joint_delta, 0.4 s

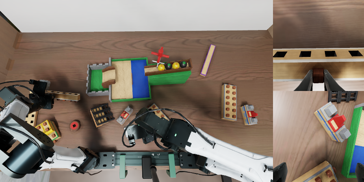R joints 63 74 50 -36 0 -48, 151 30 144, 24 43 -87, 90 24 37, 77. L joints 48 101 58 -26 26 51, 300 480 78, 55 -5 -83, -11 -99 -1, 13. Camera 60 37 806, 34 2 -94, 0 -100 -2

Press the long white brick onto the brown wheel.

R500500500500500500501 L454389495341394674487
